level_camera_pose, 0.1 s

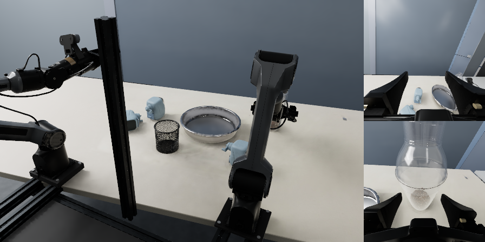R 350 554 1029, 27 44 86, 95 0 -30, 98. L -251 309 989, 57 -12 81, 78 -25 -58, 91. Camera 649, 0 50 86, 100 0 0
R588639507527544586595500470098 L437577497557488581578475442091

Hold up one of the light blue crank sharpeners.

R585633500527542587596500471100 L446590506558517580581482444090
